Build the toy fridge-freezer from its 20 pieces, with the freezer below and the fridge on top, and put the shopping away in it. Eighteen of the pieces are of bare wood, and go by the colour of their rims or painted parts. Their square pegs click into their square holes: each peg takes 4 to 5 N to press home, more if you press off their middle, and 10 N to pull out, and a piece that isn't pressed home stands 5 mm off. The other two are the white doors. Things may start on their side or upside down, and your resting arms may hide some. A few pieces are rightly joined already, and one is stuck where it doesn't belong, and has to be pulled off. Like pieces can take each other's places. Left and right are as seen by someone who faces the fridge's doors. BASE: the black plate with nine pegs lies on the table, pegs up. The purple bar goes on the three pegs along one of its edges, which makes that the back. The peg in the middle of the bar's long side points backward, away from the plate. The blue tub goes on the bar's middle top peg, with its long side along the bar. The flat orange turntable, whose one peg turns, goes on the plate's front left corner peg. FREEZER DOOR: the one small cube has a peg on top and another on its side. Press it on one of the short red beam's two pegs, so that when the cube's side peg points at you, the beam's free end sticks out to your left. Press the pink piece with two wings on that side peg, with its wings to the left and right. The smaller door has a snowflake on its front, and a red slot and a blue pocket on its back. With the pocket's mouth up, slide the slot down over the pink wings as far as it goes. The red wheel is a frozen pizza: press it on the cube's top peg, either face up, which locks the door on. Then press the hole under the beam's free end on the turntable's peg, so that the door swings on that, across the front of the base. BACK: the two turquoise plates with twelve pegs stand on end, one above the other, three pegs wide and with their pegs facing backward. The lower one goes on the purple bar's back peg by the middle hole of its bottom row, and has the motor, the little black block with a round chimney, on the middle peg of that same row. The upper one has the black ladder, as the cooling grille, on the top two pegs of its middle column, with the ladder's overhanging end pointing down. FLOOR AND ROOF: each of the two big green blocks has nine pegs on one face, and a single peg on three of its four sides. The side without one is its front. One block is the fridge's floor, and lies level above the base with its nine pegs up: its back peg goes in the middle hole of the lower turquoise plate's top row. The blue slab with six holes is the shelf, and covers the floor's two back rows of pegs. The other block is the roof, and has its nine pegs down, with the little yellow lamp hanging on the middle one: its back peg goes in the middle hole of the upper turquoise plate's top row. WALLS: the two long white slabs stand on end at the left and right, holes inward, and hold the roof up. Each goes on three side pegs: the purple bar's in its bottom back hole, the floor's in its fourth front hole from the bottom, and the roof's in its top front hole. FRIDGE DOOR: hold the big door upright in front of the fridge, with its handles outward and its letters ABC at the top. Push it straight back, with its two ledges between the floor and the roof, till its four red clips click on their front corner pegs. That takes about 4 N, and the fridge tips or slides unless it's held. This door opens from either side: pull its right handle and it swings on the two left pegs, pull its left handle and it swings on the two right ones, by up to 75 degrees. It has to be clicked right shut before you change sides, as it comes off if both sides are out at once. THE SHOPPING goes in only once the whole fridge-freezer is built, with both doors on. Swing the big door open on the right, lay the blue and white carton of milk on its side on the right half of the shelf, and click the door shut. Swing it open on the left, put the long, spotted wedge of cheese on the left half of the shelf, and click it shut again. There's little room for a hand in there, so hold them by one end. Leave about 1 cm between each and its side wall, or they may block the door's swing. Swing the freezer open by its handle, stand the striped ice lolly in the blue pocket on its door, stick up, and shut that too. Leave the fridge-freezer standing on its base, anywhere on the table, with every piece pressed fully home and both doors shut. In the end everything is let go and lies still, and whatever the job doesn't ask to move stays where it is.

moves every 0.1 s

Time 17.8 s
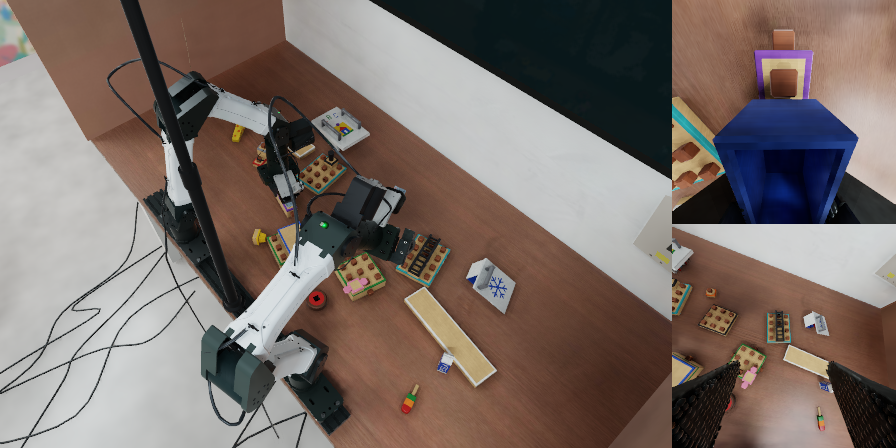C554 R530700390553571547580477445091 L460761469496600497411495454032

R500530533490488492500 L521468509504500494490
R499532532489488492500 L521469508503500495490
R496532531490488491500 L530471508503499495490
R493533530490488491500 L541474507503498495490
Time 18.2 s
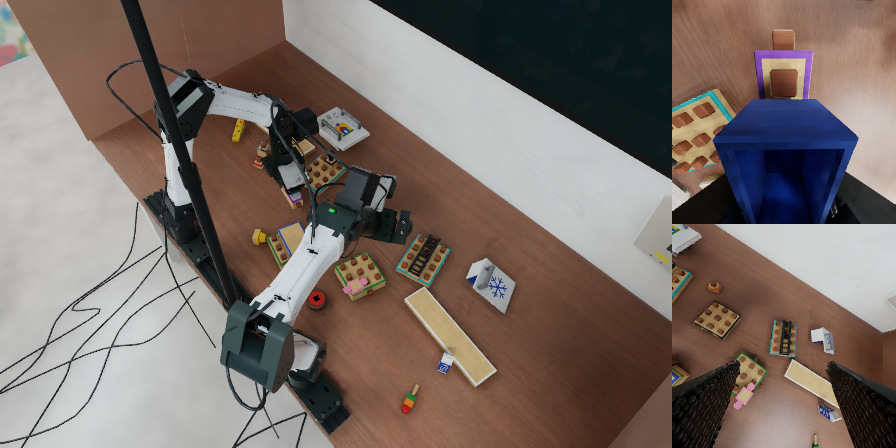C554 R530707402553570549584467456091 L463755471498600498412497453032

R490534528490488491500 L547478506502498496490
R488535527490488491500 L546484503501497498490
R485535526490488491500 L546485501501496498490
R483536524490489491500 L547484500501496498490
